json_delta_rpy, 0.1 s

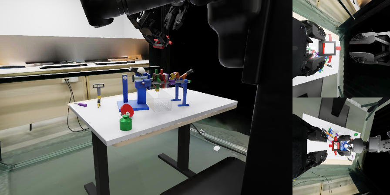R 421 -54 407, 4 43 -90, 97 18 13, 35. L 416 25 314, 22 -75 -63, -97 -18 -13, 64. Camera -407 690 313, 79 -55 -26, -57 -82 0

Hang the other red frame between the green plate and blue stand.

{"right": {"grip": 0.41}, "left": {"position": {"x": 0.0, "y": 0.3, "z": 0.0}, "grip": 0.28}}
